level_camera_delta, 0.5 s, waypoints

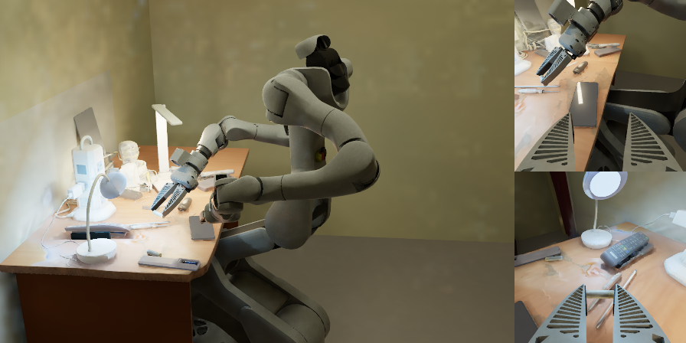R -328 756 1697, -53 58 -62, -76 0 65, 48. L -121 726 1558, -14 58 81, 98 0 17, 93. Base. Camera 818, 0 34 94, 100 0 0

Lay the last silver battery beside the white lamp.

R506508439499489500495 L500500500500500500501
